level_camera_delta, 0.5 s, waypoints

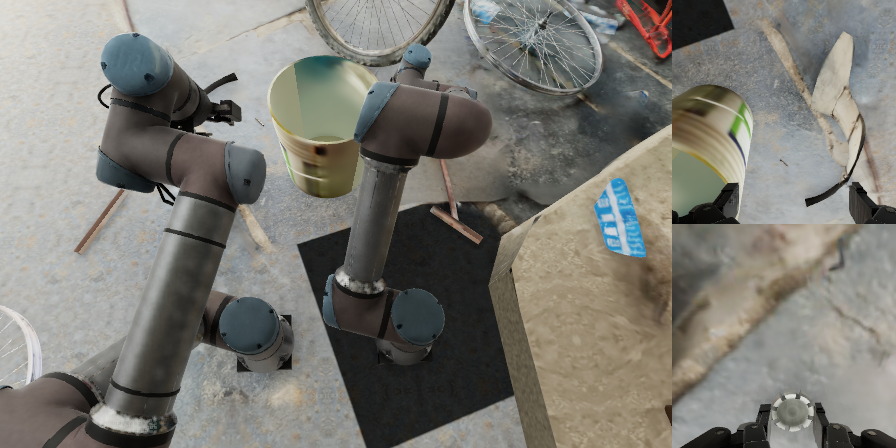R 165 1026 909, -24 97 5, -20 0 -98, 36. L -255 603 543, -2 87 49, -100 0 -4, 87. Camera 1043, 1 89 45, 100 -1 0

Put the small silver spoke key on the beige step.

R500474500500500500464
